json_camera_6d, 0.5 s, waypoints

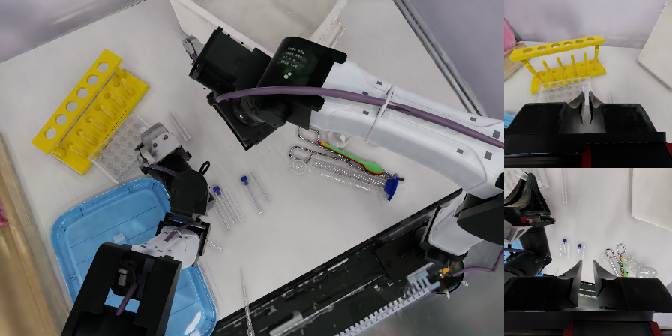R -4 -62 623, -26 -2 97, 76 -62 19, 22. L -205 -62 729, -62 -76 21, 79 -60 15, 10. Camera 757, 1 -21 -98
{"right": {"position": [-0.004, -0.062, 0.623], "rotation": [-0.591, -0.787, -0.176, 0.764, -0.616, 0.191], "gripper": 0.022}, "left": {"position": [-0.205, -0.062, 0.729], "rotation": [-0.015, -0.255, -0.967, 0.786, -0.600, 0.146], "gripper": 0.010}}

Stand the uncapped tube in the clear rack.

{"right": {"position": [-0.002, -0.066, 0.633], "rotation": [-0.582, -0.793, -0.178, 0.781, -0.607, 0.149], "gripper": 0.021}, "left": {"position": [-0.206, -0.064, 0.730], "rotation": [-0.016, -0.250, -0.968, 0.783, -0.605, 0.143], "gripper": 0.000}}
